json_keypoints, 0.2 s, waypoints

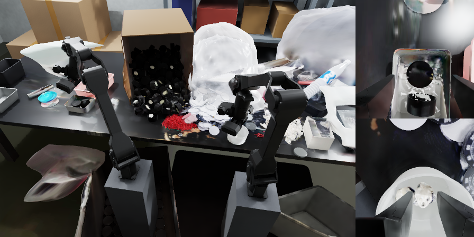R 245 -156 40, 2 3 -100, 90 -43 1, 23. L 337 599 114, 2 43 -90, 100 -3 1, 53. Camera -485 -30 714, 75 12 -65, 16 -99 0
{"right": {"points": [242.1, -160.1, 159.9, 225.4, -147.0, 39.9, 264.1, -165.4, 40.1]}, "left": {"points": [334.1, 548.3, 222.3, 373.3, 598.2, 114.1, 300.0, 600.3, 113.4]}}

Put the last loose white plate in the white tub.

{"right": {"points": [241.7, -159.7, 170.6, 218.7, -144.0, 50.6, 269.3, -168.1, 50.8]}, "left": {"points": [333.8, 548.3, 223.2, 374.6, 598.2, 115.1, 298.9, 600.5, 114.2]}}
